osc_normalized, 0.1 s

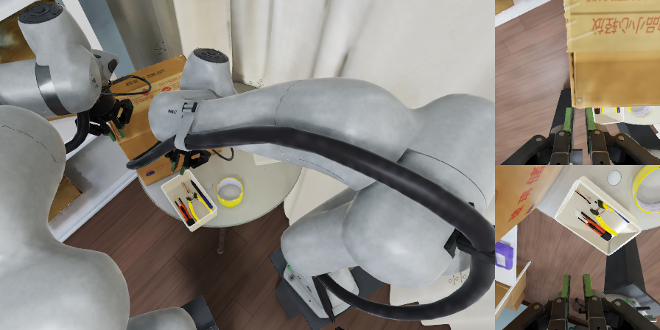R 353 -10 229, -3 40 -92, -73 -64 -25, 19. L 477 91 305, 0 0 -100, -2 -100 0, 19. Camera -84 33 988, 41 -24 -88, -50 -87 0

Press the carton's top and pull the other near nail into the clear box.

[0.084, -0.010, 0.114, 0.039, -0.053, 0.084, 0.58, 0.000, 0.000, 0.000, 0.000, 0.000, 0.000, 0.58]
